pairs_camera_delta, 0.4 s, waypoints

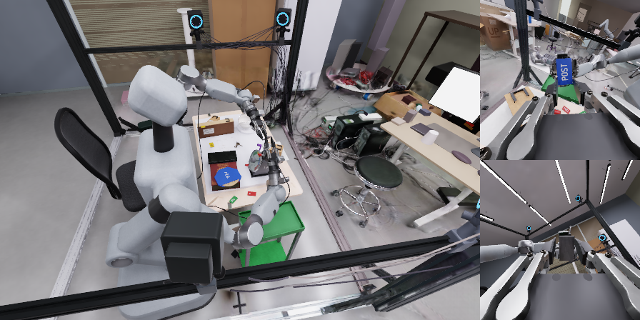R 155 -114 1168, -15 -99 4, 81 -10 57, 39. L 133 -122 1204, 34 87 -36, -82 9 -57, 29. Camera 1070, 1 -71 -71

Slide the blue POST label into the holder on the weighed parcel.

R: position x=+2 y=+3 z=+0 rotation rx=-0.1 ry=+0.1 rz=+0.3 grip=+5 | L: grip=-29
